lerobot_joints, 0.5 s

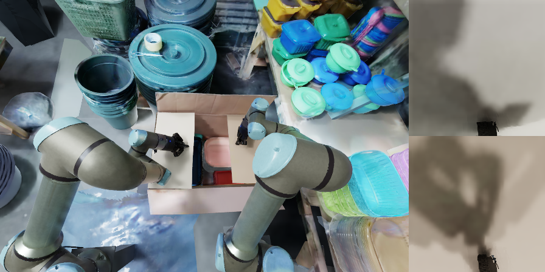R joints 74 -54 103 -125 -89 -103, 559 -346 565, -22 9 -97, -97 3 22, 0. L joints 55 -41 114 -202 -121 45, 535 -45 581, 15 -72 -68, 99 7 15, 0. Camera 139 5 1574, 41 -14 -90, -5 -99 13
{"right_j1.pos": 73.8, "right_j2.pos": -54.4, "right_j3.pos": 102.6, "right_j4.pos": -125.3, "right_j5.pos": -88.5, "right_j6.pos": -103.3, "right_grip.pos": 0, "left_j1.pos": 55.1, "left_j2.pos": -40.7, "left_j3.pos": 113.9, "left_j4.pos": -201.9, "left_j5.pos": -120.8, "left_j6.pos": 44.8, "left_grip.pos": 1}

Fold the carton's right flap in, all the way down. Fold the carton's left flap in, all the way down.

{"right_j1.pos": 73.8, "right_j2.pos": -54.4, "right_j3.pos": 102.6, "right_j4.pos": -125.3, "right_j5.pos": -88.5, "right_j6.pos": -103.3, "right_grip.pos": 0, "left_j1.pos": 54.8, "left_j2.pos": -38.5, "left_j3.pos": 112.9, "left_j4.pos": -203.3, "left_j5.pos": -120.7, "left_j6.pos": 44.6, "left_grip.pos": 0}
